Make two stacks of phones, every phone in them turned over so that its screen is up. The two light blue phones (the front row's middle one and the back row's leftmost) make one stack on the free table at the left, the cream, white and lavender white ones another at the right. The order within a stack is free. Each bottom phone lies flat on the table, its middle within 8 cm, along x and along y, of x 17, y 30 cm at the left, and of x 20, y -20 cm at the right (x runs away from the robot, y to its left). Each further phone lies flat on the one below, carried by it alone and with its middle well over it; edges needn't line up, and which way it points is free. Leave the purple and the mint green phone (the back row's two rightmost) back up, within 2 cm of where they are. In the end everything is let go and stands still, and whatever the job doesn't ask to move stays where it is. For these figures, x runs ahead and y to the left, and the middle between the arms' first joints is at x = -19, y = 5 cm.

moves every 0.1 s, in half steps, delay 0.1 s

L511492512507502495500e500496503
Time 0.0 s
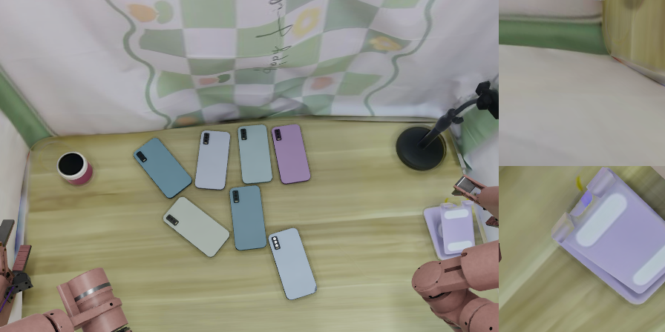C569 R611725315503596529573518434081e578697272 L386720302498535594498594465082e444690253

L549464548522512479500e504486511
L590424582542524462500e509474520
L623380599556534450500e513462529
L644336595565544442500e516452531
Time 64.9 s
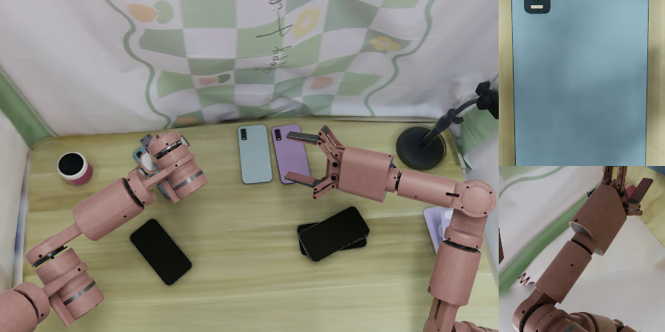C569 R514699333410528535500578437079e584713251 L445752348478594526577500564081e419685283

L499518502
L500510500
L498504499
L500502500500500500475
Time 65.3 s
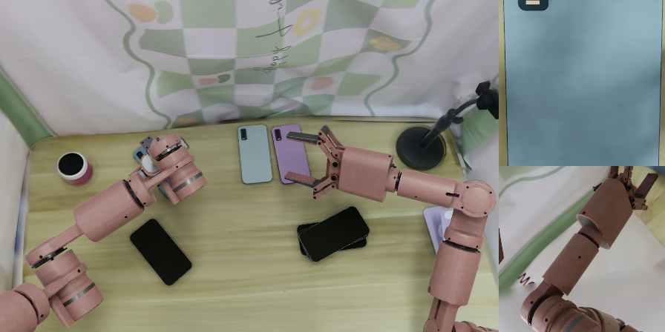C569 R514699333410528535500578437079e584713251 L444754348478594526577501564081e418686282

L500502500500500500475
L500500500500500500482
L502498501500500500484
L503496500500500500484
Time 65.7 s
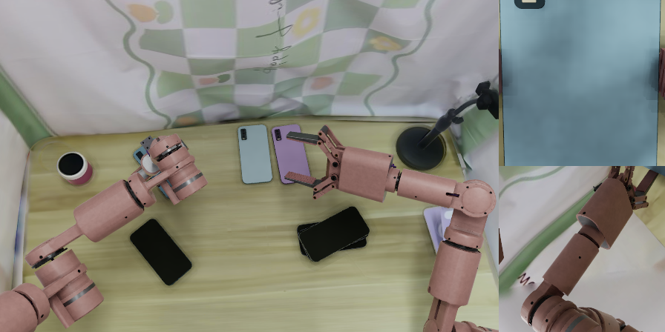C569 R514699333410528535500578437079e584713251 L445754349478594526577501564072e418686282

L502498501500500500484
hold
hold
hold
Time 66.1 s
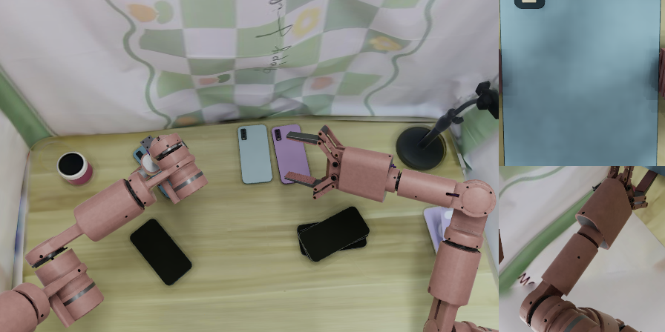C569 R514699333410528535500578437079e584713251 L445754349478594526577501564072e418685282

hold
L501496498
L500492497
L504478495501500496490
R500502500501500498500 L509464492502500491490
R501504498503502497500 L525452489502502478490
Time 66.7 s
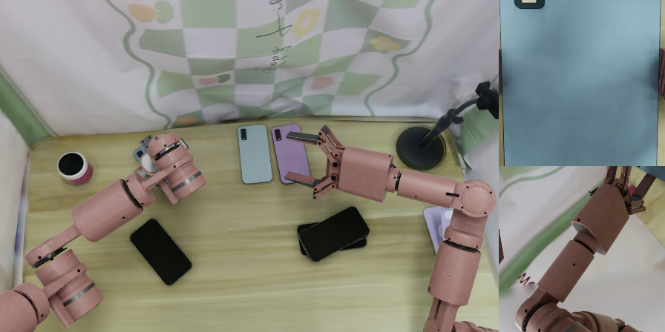C569 R514700333411528535500578438079e584713251 L446749348481595527577497564072e417687282

R500508497504504498500 L538442485504502467490
R500512497504504498500 L548444485506502455490
R501512496505504497500 L560446487506504445490
R501512496507504495500 L561452488507502444490
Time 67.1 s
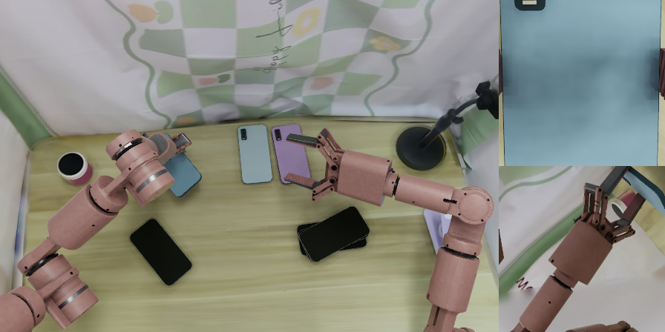C569 R514701333412528539500580440079e583714247 L457736344514594530573470561072e412693278

R499514494505506497500 L563458490506502443490
R499514494505506497500 L563462490506504443490
R501514493505504497500 L564464491507502444490
R502512494505504497500 L566468489506502443490
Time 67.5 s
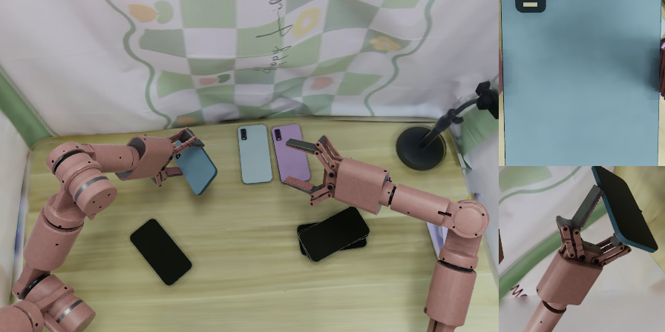C569 R514704332415529544499583444079e582715241 L472726343553577535554438557072e408703269

R501514496505506497500 L566470489504504441490
R499514494505506497500 L567474491504504444490
R501514493505504497500 L568476493504502444490
R501512496505504497500 L568478493503502446490
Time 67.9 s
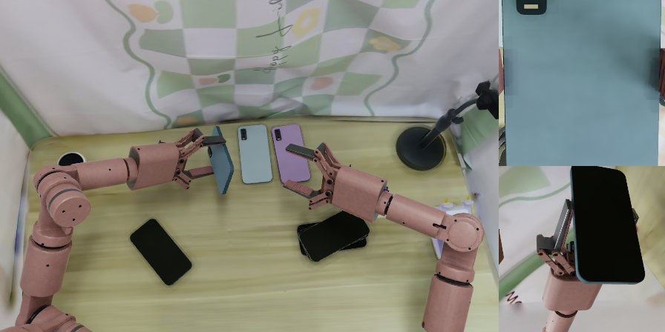C569 R514707331417529548499585448079e582717236 L488718341583544535522417551072e408711256

R499512494505504497500 L568482493504502451490
R500508497 L551492495501502470490
R500504497501502498500 L534498497499502486490e498502496
L518496500501500493490e493502499
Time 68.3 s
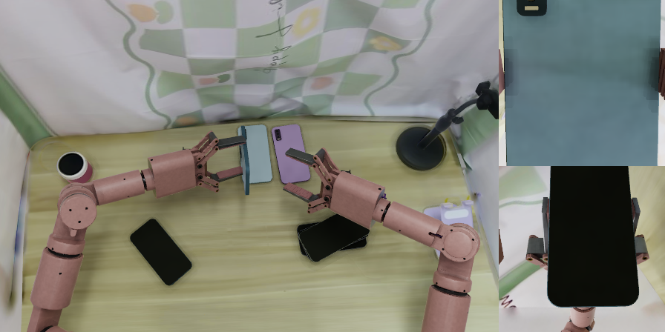C569 R514708330419529551500587450079e581717232 L499715341591521535501413550072e409713250

L504502498
hold
hold
hold
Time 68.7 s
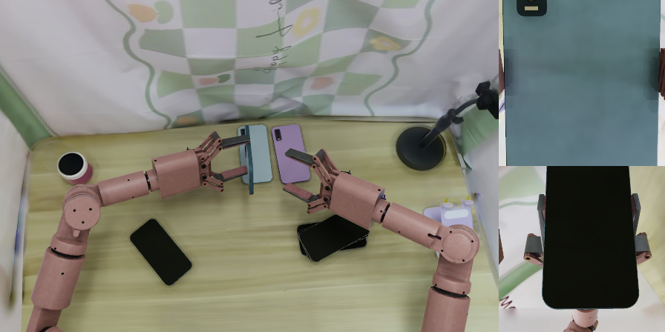C569 R514709330419529551500587450079e580717232 L500716340591520535500413550072e409714250

R492504504
R481506508
R464506509
R453508510502500501500
R454506509
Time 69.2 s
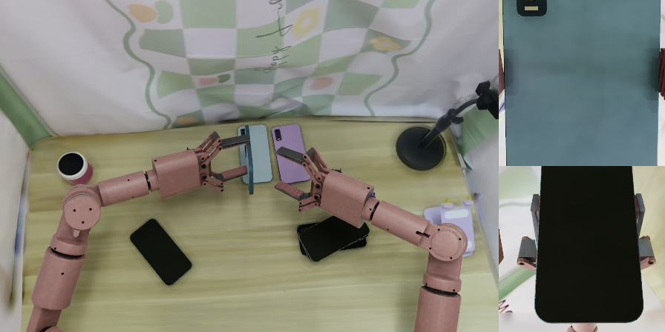C569 R507710332419529552499587451079e577716231 L500716340591520535500413550072e409714250

R458504504502500501500
R465502502
R472500500
R480500499
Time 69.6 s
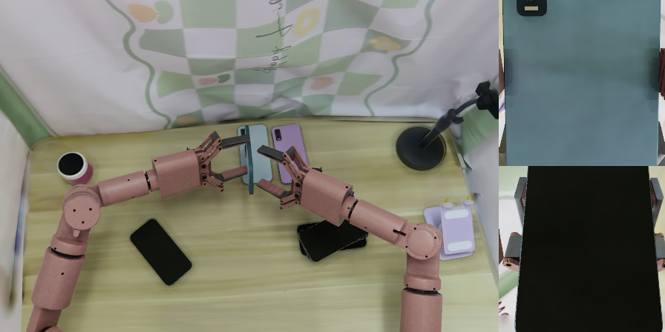C569 R500711333419528552499587452079e573714231 L500716340591520535500413550072e409714250

R483500499e506502502
R490500500e513504503
R496500499
R497500500500500500476
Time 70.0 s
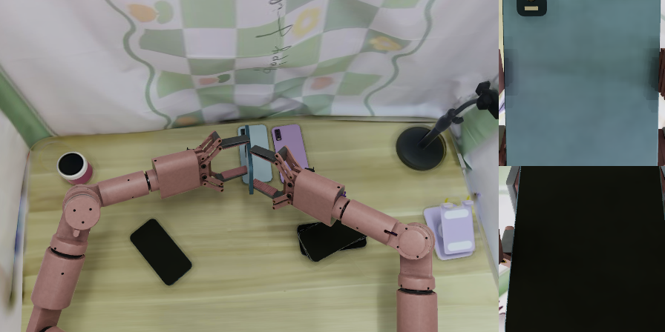C569 R497711333419528552499588452079e573714231 L500716340591520535500413550072e409714250

R500500500500500500476
R500500500500500500482
R500500500500500500483
R500500500500500500483
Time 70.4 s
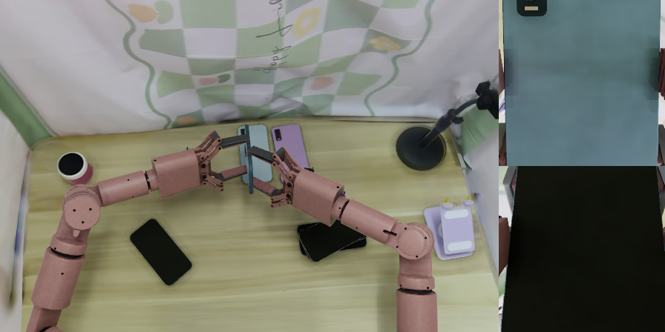C569 R497711333419528552499588452072e573714231 L500716341591520535500413549072e409714250

R500500500500500500483
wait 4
L500500500500500500514
L500500500500500500510
L500500500500500500509
hold
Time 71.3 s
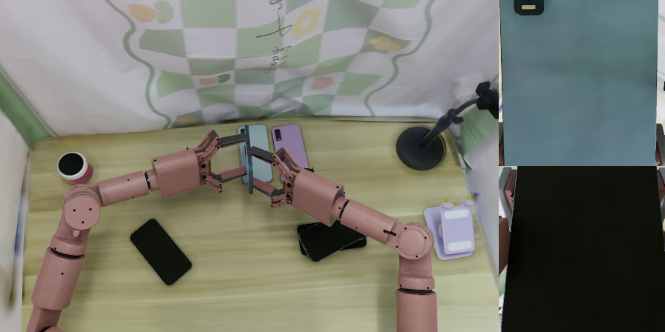C569 R497711333419528552499587451072e573714231 L500715341591520535500413549080e409714250

hold
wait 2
R502500501 L496500499
R503500500 L491500498
R505500497503498497490 L474494494500500503500
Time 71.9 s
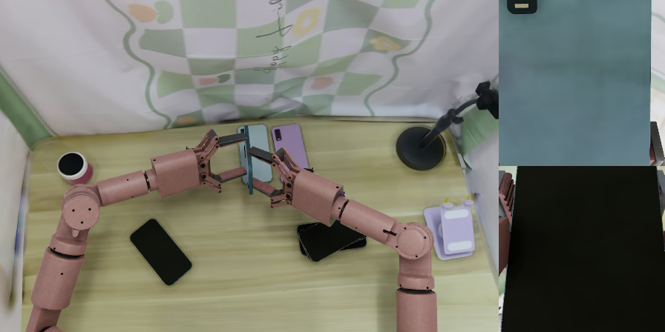C569 R497711333419528552499587451072e574714231 L499715341591520535500413549080e407714249

R508502496505496497490 L458490491
R497508485517486486490 L439480489504498517500
R486516470527474473490 L425468485510496529500
R472518464534468468490 L438460488513496534500
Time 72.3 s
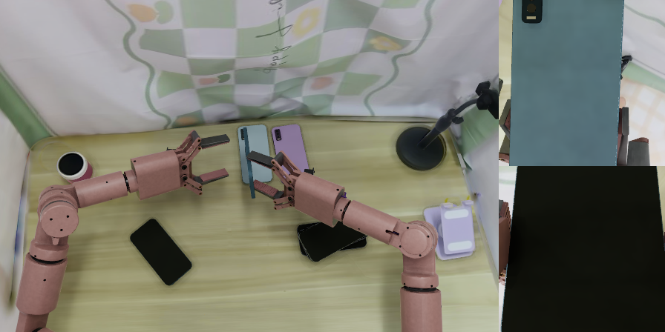C569 R496713329417531546514592463072e578715234 L486710338588530537510412546080e404714251

R464520462538466464490 L452460492515496538500
R458522460538466464490 L463458495517496540500
R455522460539466465490 L473458496515496538500
R453522459538464464490 L480458496514496537500
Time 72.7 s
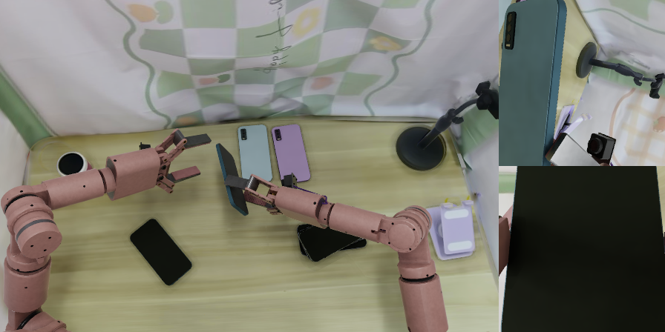C569 R487717320417543535545589499072e583714242 L477703336574551544535415539080e403710260

R451524459538464464490 L483458499515496538500
R451526462539466465490 L487454500516496537500
R449526458539466465490 L488456498515498538500
R449532458538464464490 L491458498514498540500
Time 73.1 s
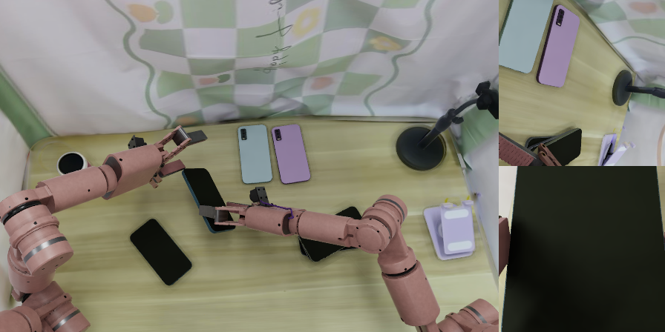C569 R476724311423557528563568537072e581710251 L473695335555565552559425532080e409699273

R446532461536464465490 L494458501515496538500
R446534461538466466490 L497458500515496538500
R448538460539466465490 L497458500515496538500
R445548460536466465490 L497458500515498535500
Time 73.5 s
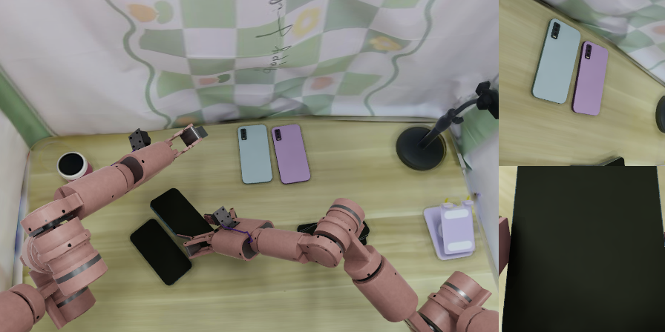C569 R465732302433569527563534570072e574704256 L471687335532573561578443527080e417684283

R446554461535466467490 L498460499512498536500
R460550470527474473490 L500470500510498529500
R472548480518482481490 L500478503509498520500
R480540486512488489490 L502486501505498512500
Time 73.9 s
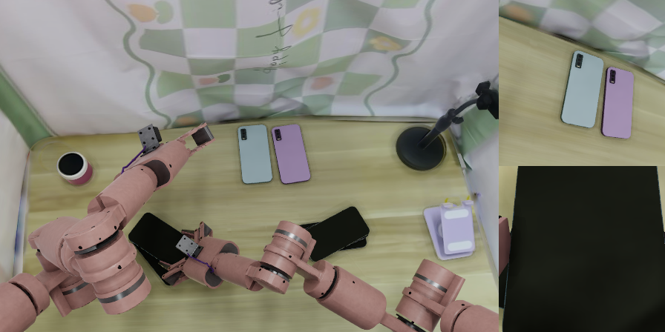C569 R455744296443576529550505586072e565698257 L471681335515573567588460525080e424673287

R489534491508494494490 L501492498502498507500
R497526495 L500496500e498490506
R500520497e504496508 Le495494506
R500512500e504494511
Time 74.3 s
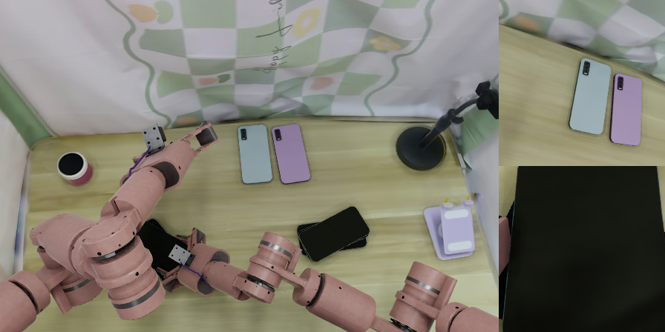C569 R454750294444577530548501588072e563697256 L471680335511573567589462525080e426671287

R502508501
R502504501500500500514
R502500501500500500510
R500500500500500500508
